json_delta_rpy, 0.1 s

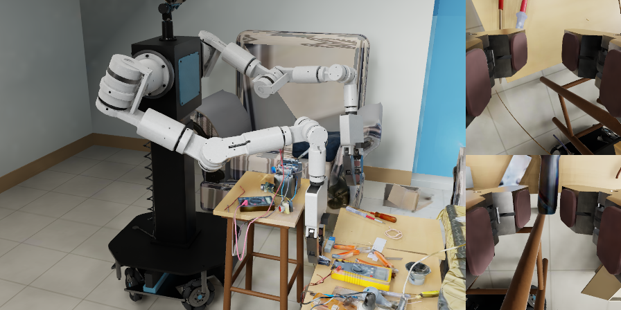R 631 -270 23, 4 2 -100, -15 -99 -3, 41. L 732 144 140, 14 -33 -93, -38 -89 26, 45. Base. Camera 763 -1814 956, -25 90 -34, 96 27 0

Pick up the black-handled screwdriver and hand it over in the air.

{"right": {"position": {"x": 0.2, "y": -0.6, "z": -1.0}, "rotation": {"roll": 0.0, "pitch": -0.1, "yaw": -0.1}, "grip": 0.45}}
